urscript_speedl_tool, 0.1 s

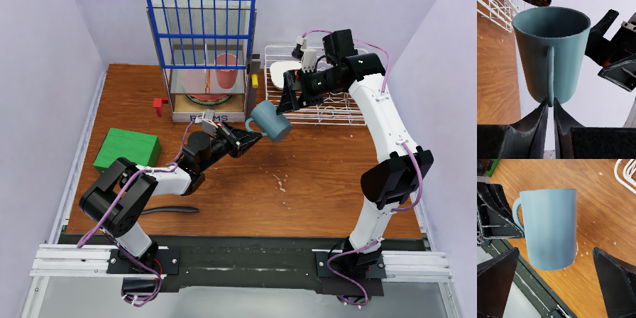R 171 674 546, -65 71 27, 70 44 56, 85. L 85 736 489, 75 -2 66, 2 -100 -5, 5. Camera 934, 4 87 48, 100 -5 0

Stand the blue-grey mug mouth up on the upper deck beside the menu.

speedl(in_tool([0.047, -0.060, -0.037, -0.47, 0.49, -0.22]), a=5) # right
rq_move(0) # right
speedl(in_tool([0.099, -0.054, -0.065, 0.19, 0.43, 1.20]), a=5) # left
rq_move(255) # left
